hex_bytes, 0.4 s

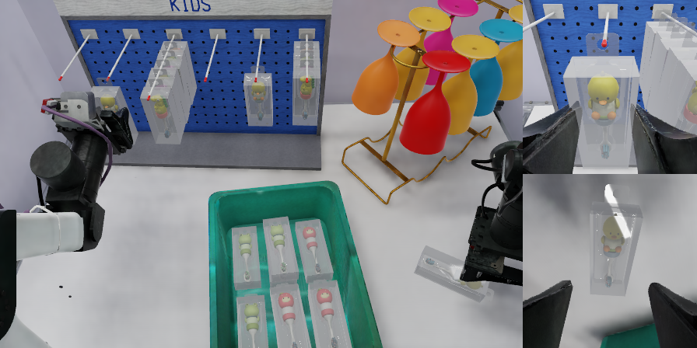R 342 665 361, 13 99 -6, -45 0 -89, 71. L -302 501 591, 6 -25 97, 100 -1 -6, 48. Camera 751, -3 76 65, 100 4 0

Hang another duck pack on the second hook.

7FC8018417ED81085534D7FB8008018008008009D9
